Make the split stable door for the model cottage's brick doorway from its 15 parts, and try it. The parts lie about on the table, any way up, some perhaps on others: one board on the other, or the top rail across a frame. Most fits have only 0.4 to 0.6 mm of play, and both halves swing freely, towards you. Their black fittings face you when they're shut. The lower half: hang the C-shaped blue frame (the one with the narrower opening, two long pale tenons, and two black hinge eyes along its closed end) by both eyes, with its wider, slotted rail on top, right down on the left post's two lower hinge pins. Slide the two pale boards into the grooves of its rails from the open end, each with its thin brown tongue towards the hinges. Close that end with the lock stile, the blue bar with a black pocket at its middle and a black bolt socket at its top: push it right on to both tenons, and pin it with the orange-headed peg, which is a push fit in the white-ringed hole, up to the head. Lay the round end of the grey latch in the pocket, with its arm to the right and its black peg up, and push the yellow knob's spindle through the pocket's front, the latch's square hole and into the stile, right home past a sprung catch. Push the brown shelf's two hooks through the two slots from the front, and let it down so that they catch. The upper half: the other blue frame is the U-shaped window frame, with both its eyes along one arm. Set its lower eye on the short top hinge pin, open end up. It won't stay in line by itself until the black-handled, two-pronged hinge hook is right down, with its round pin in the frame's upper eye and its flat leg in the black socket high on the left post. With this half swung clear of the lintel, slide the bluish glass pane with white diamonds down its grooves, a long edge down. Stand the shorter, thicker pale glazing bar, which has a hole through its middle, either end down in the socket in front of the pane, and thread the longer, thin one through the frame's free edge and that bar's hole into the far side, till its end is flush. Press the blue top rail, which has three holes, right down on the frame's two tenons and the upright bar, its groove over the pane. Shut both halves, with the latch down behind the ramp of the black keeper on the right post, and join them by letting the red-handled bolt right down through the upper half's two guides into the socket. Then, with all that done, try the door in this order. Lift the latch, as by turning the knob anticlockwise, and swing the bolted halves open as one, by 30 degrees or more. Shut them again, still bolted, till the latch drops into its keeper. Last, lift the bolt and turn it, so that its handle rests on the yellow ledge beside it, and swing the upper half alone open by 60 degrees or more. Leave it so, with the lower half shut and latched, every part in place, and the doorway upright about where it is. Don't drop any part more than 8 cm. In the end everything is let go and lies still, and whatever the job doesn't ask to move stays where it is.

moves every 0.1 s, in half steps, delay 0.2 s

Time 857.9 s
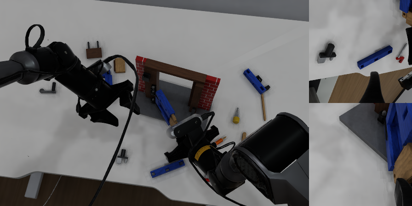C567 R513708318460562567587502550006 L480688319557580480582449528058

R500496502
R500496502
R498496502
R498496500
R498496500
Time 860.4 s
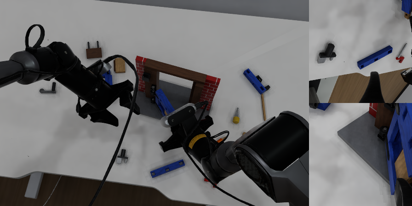C567 R510707324460562567587502550006 L480688319557580480582449528058

hold
hold
hold
R502502498498500500514
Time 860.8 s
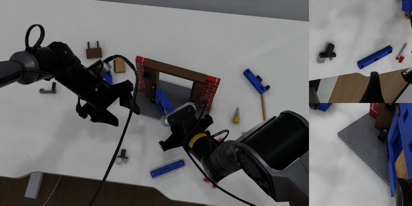C567 R510707325459562567586502550006 L480688319557580480582449528058

R502502498498500500512
R502502498500500500508
hold
hold
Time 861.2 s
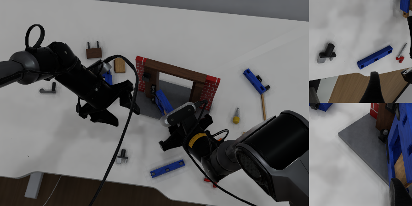C567 R509707325459562567586502551017 L480688319557580480582449528058

hold
R508490487
R515478476
R519470465
R521462465
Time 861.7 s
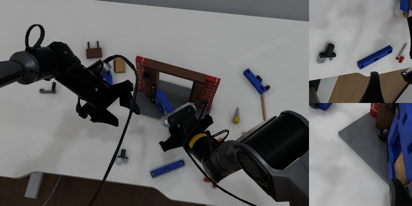C567 R510706323459562567586502551017 L480688319557580480582449528058

R513472474
R506484485
R501492494
R501494496
